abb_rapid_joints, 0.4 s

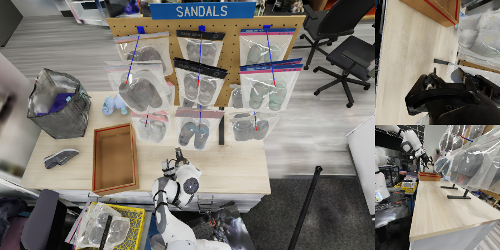R joints -25 -37 25 -158 52 165 50, 492 -46 282, 72 -1 -69, 69 -10 72, 67. Camera 10 -1 1447, 48 -12 -87, -35 -94 -6
MoveAbsJ [-24.7,-37.4,24.6,-158.3,52.5,164.7,50.1], vmax, fine, tool0;
g_MoveTo 67.3;

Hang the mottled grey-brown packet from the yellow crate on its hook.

MoveAbsJ [-14.2,-32.3,19.2,-157.5,60.1,163.2,39.1], vmax, fine, tool0;
g_MoveTo 67.7;
